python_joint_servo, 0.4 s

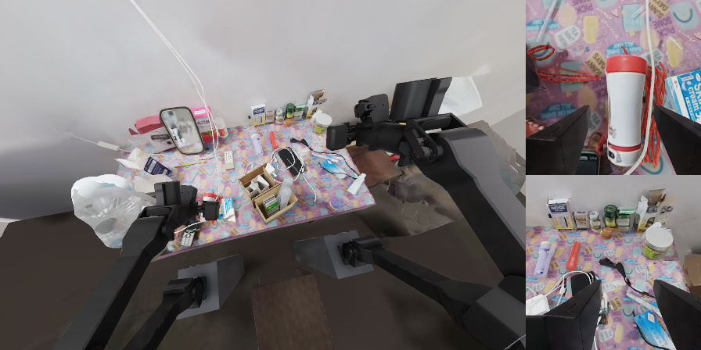R joints 0 70 75 -44 -1 -1, 353 -273 289, 78 3 -63, 3 -100 0, 41. L joints -6 69 39 -34 3 6, 273 238 76, 45 -11 -89, -23 -97 0, 53. Camera 87 28 631, 43 -8 -90, -20 -98 -1
right.servo_j([0.008, 1.215, 1.303, -0.767, -0.021, -0.013])
right.gripper.move(0.041)
left.servo_j([-0.113, 1.197, 0.688, -0.590, 0.059, 0.101])
left.gripper.move(0.053)

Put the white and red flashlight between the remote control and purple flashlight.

right.gripper.move(0.042)
left.servo_j([-0.120, 1.259, 0.657, -0.490, 0.063, 0.117])
